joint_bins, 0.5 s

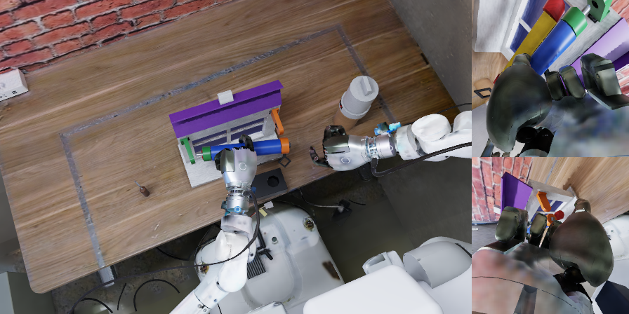R joints -91 -68 53 -141 -66 62 -7, 357 -207 279, 47 -3 -88, -6 -100 0, 59, tips 37 -127 244, 39 -199 244, 32 -140 150, 53 -143 142, 67 -149 120. L joints 58 46 51 -146 98 33 -33, 438 5 223, 56 -19 -81, 77 -23 59, 38, tips -9 142 239, -8 193 238, 4 149 142, 22 153 132, 41 163 118. Camera 101 162 1357, 28 -12 -95, -39 -92 0

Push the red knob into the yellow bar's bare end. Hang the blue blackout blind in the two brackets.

121 125 133 128 126 124 125 166 128 128 128 128 128 128 128 128 128 128 128 128 128 128 128 127 127 130 131 133 127 130 0 128 128 128 128 128 128 128 128 128 128 128 128 128 128 128
